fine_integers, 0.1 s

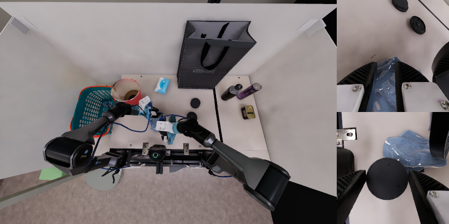R 172 0 85, 3 46 -89, 99 -10 -2, 73. L 292 47 60, 12 -74 -66, -78 -49 40, 29. Camera 110 -25 690, 28 0 -96, 1 -100 0
17175,38,8482,-20540,-18492,-4795,7349,29168,4748,5966,21584,-9677,5945,2865

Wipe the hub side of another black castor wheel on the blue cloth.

17146,243,8237,-20603,-18470,-4726,5522,29622,4903,8639,21675,-9631,6069,6052
